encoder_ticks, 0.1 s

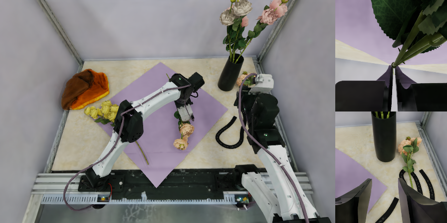R joints 3 43 37 -5 10 2, 313 -316 245, 97 -12 -20, -12 -99 0, 40. L joints -49 141 132 -70 -18 112, 414 -47 88, 37 5 -93, -32 94 -8, 5. Camera -112 -20 851, 49 3 -87, 0 -100 -3
2087,2538,2467,1990,2160,2069,40,1491,3647,3552,1256,1838,3326,5

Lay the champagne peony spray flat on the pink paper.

2087,2538,2467,1990,2160,2069,42,1492,3673,3494,1329,1848,3350,0
